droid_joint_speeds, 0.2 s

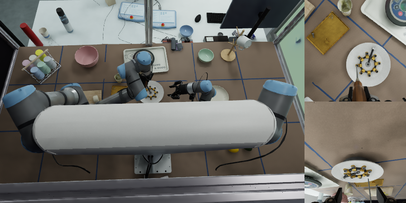R joints 35 -74 92 -15 112 191, 436 -145 142, 21 73 -65, -96 27 0, 69. L joints -36 -146 -102 -62 -114 256, 436 35 267, 0 1 -100, 65 -76 -1, 25. Camera -165 23 1438, 37 -2 -93, -4 -100 1

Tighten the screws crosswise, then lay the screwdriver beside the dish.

[0.00, 0.00, 0.00, 0.00, 0.00, 0.00, 0.21, 0.00, 0.00, 0.00, 0.00, 0.00, 0.00, 1.00]
